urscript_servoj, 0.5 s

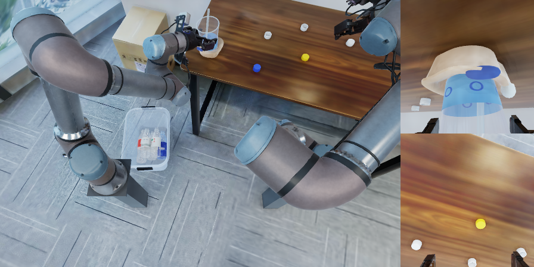R joints 45 -126 111 -95 -71 -41, 373 -474 239, 46 -2 -89, 1 100 -1, 87. L joints 39 -72 121 -204 -85 -4, 545 -9 83, 64 -65 -41, 70 71 -4, 82. Camera -265 17 834, 42 1 -91, 0 -100 -1
servoj([0.7792, -2.2051, 1.9401, -1.6604, -1.2466, -0.7133]) # right
rq_move(0) # right
servoj([0.6858, -1.2592, 2.1192, -3.5626, -1.4830, -0.0701]) # left
rq_move(17) # left

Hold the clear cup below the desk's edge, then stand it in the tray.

servoj([0.6920, -1.3917, 2.0652, -3.3785, -1.4893, -0.0684]) # left
rq_move(19) # left
